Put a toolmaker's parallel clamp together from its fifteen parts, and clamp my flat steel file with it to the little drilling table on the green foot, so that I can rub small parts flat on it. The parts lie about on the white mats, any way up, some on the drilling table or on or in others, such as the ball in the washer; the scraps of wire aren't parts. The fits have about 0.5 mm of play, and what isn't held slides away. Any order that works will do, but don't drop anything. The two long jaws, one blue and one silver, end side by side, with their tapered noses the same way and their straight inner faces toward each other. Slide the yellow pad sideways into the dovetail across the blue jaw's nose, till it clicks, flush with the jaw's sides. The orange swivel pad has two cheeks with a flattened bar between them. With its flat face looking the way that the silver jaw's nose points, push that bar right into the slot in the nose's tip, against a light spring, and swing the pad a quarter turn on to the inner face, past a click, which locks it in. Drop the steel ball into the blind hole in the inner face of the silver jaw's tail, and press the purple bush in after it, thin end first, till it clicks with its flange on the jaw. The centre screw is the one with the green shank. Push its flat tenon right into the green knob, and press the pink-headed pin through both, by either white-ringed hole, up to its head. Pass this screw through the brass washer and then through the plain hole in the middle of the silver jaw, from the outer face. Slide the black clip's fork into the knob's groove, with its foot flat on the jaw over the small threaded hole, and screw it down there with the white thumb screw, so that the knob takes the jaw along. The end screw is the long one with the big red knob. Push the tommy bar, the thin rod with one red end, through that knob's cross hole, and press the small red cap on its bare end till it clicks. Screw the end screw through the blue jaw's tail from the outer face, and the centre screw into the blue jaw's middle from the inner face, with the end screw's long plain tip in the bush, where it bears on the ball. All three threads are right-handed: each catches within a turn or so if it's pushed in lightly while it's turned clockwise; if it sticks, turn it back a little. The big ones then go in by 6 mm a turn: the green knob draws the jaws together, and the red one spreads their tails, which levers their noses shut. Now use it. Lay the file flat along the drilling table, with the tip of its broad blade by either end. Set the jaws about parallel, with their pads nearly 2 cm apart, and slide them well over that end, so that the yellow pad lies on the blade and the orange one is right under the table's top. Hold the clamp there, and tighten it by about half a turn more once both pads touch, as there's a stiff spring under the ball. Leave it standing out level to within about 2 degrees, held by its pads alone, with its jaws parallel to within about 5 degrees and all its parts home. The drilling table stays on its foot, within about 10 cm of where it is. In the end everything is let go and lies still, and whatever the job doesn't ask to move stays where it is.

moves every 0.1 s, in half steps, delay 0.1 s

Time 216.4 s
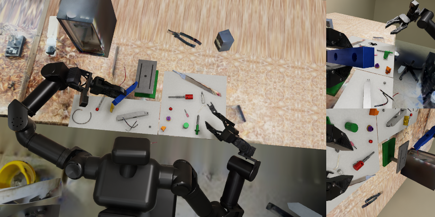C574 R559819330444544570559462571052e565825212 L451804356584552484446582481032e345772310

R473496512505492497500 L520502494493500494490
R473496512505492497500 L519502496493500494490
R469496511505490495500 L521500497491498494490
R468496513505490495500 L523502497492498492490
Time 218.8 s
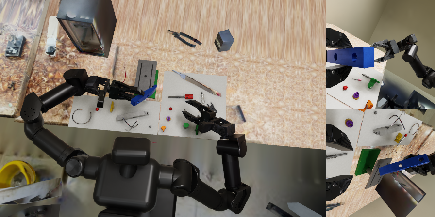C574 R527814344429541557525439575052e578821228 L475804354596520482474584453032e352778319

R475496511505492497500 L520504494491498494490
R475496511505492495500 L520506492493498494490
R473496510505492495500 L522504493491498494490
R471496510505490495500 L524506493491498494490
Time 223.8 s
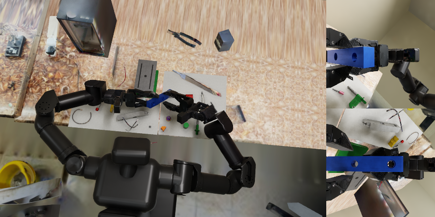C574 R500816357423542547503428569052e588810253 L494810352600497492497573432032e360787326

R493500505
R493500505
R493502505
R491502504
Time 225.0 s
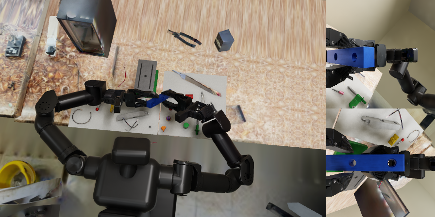C574 R498817359423541548504428569037e587811254 L494810351600497492497573432032e360787326

R497500497500500500469
R497500497500500500469
R497500497500498500469
R497500497
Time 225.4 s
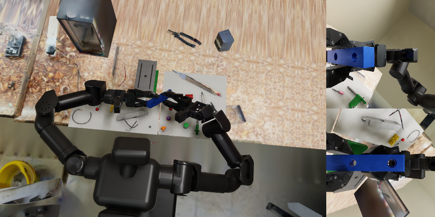C574 R498817359423542548504428569032e587811254 L494810351600497492497573431032e360787326

R497500497
R497500497
R497500495
R499500496
hold
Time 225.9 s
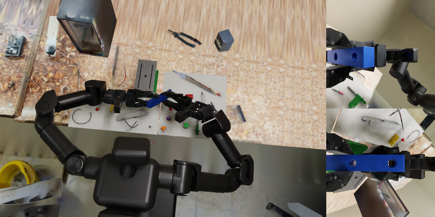C574 R498817359423542548503428569032e587811255 L494810352600497492497573431032e360787326

hold
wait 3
L500502500500500500514
L500504498502500500512
L500504498500500500511
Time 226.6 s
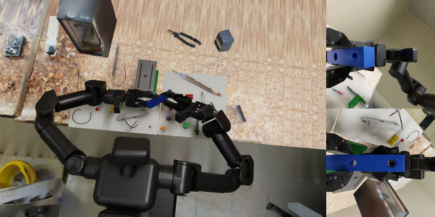C574 R498817358422542547503428569032e587811254 L494810351600497492497573432036e360787326

L500506500
L500506500
L500506500
L498506500
L498506500
L500506500
L500506500
L498506500
L498506502
L500504502
L500504502
L500506500
L500506500
L498506500
L498506500
L500506502
L500504502
L500504500
L498504500
L498504500
L498504500
L500504500
L500504500
L500504500
L500504502
L500504502
L500504500
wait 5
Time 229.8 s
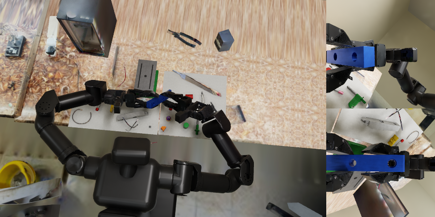C574 R498817358422542547503428569032e587811254 L494811351600497492497573432043e360788326

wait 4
L487500501
L475500502
L469500503
L468500505
L468498505
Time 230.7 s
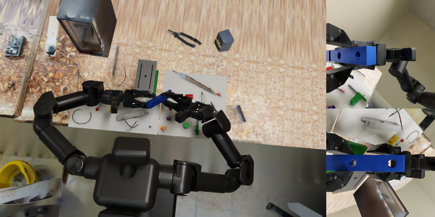C574 R498817358422542547503428569032e587811254 L490811351600497492496573432043e358788324

L468498507
L468498507
L472498508
R504492501505496497490 L474494506494496501500
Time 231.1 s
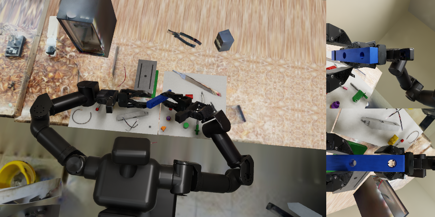C574 R498817358422542547503428569032e587811254 L484811351600497491496573431043e354788321

R510486500510492492490 L472490506485494503500
R516486502513490489490 L470490503481492502500
R516486502512492491490 L472490504485492501500
R512486503512490491490 L473490502483494502500
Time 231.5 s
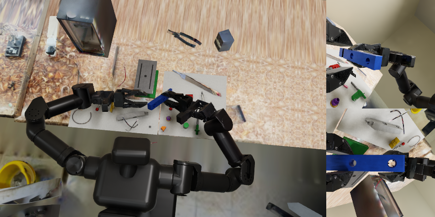C574 R499815358422543546495423564032e588810256 L479810352600497496499565424043e350787316

R510486502515488487490 L470486503479492501500
R509484504517488488490 L470486503477490501500
R505490503510494492490 L481492502487494501500
R503490505510494490490 L481490502485494501500
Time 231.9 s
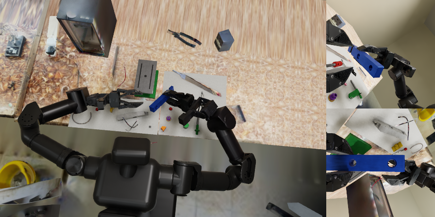C574 R501812358422544544484417554032e588810258 L474808353600499502502553415043e344786310

R502488500516488485490 L477490503477492501500
R502486502515488487490 L475488502479492501500
R501486506516488485490 L475488502477490503500
R499484506521486480490 L473486502471488502500
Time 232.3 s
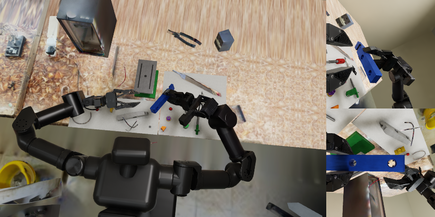C574 R501809358424548543471415544032e588809261 L470807353600501507506539408043e340785303

R499486504515492489490 L482488500482494500500
R495486505513492487490 L484490500482492500500
R493488505519488480490 L481492502470488503500
R486482507524486477490 L480488497467488503500
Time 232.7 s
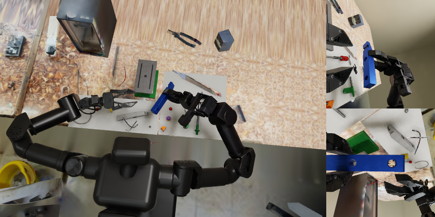C574 R501807359427552544457415530032e587809267 L466807354599505514513521403043e337785295

R484486509524486477490 L482482500471488502500
R478486507524486477490 L486486499469488501500
R478488507524488475490 L490488500469486501500
R474488506524488475490 L494490499469486501500
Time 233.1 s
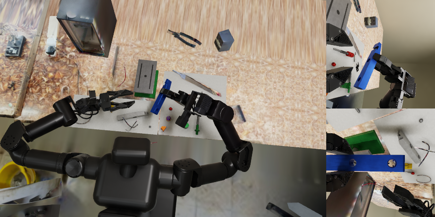C574 R498805360433557547440421511032e584809274 L463807353597511521522496402043e334785287

R468488505524488475490 L497492497469488501500
R477492503515494487490 L500490498485494503500
R477494501513494487490 L502492498487494501500
R476498507517494481490 L504496499477490501500
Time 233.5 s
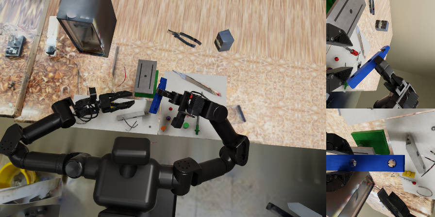C574 R494803362438560552429430496032e582809281 L462806353595518526529478407043e333785284

R475496502516494485490 L502498498481492502500
R475498502516494485490 L507494497483494502500
R474500504517494481490 L509498498477492501500
R470498503514494483490 L511498496481494502500
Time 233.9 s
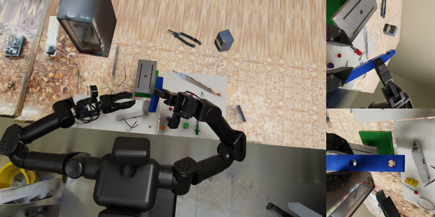C574 R490803363444561557421441486032e579808286 L463807353593523528536463414043e333784285

R472498504513496487490 L511500498484494500500
R475500502513496487490 L511498496485494501500
R477502501511496488490 L511500496487496501500
R479500501510498490490 L509498496487496501500
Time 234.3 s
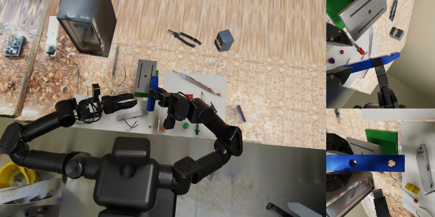C574 R485803364449560561416451478032e576808291 L465808352591528529540452422043e334783287

R481500502508498492490 L508498500489496502500
R484500500506498493490 L510498500
R487502501505500495490 L512500501498500500500
R489502502503500495490 L512500503
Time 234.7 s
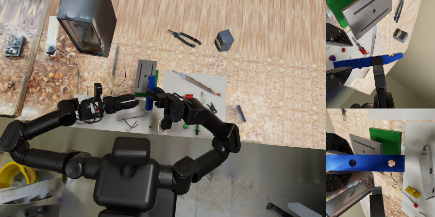C574 R482803364452559565413457475032e574808294 L467809352590531529542448426043e334782290

R489504502503498495490 L512502503496498499500
R489502502 L509502504
R491502502503500497490 L508502502498500500500
R491502502 L508502502496500499500
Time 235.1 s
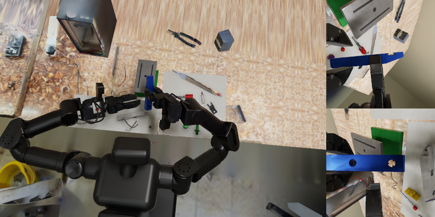C574 R481803365453559566412461473032e573808296 L469809352590531529542446427043e335781292

R492502500503500497490 L507502506
R492502500 L507502506498498500500
R492502500503500497490 L507502506
R491502502505500497490 L509500504498498502500
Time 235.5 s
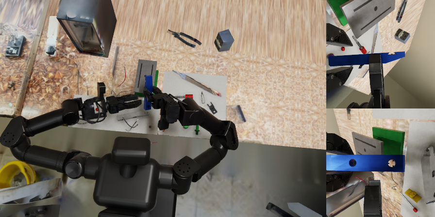C574 R479803365455559567411463472032e571808297 L470810352590532529543445428043e336780294

R491500502503498497490 L510502502
R492502500503498497490 L510498502498500500500
R493502503 L507500504
R494504501503500497490 L505500505498498500500
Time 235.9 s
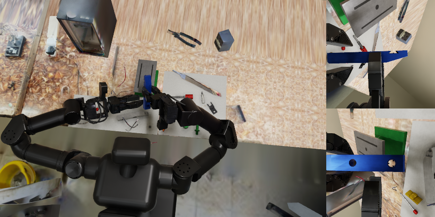C574 R478803365456558568411466471032e570808298 L472811352590533529543444430043e337780296

R494502501 L503500505
R496502499
hold
hold
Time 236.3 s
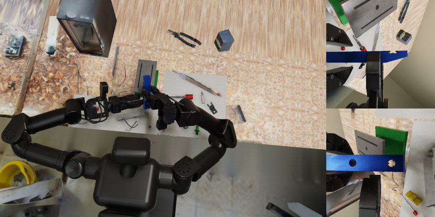C574 R477803365456558569410467470032e570809299 L472811352590533529544443430043e337779297

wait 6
L508506500
L516510500502500500500
L522514501
L524512501
L519510504
